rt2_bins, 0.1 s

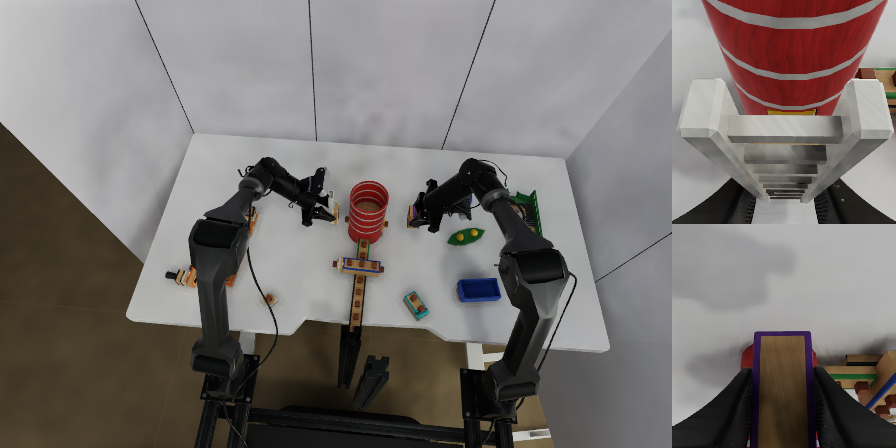R 393 -122 97, -1 47 -88, -100 1 1, 31. L 407 97 73, -3 -72 -69, -100 5 -1, 31. Camera -149 49 993, 49 3 -87, 7 -100 1

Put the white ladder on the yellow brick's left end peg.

0 128 128 128 128 128 128 255 127 125 128 128 128 128 255
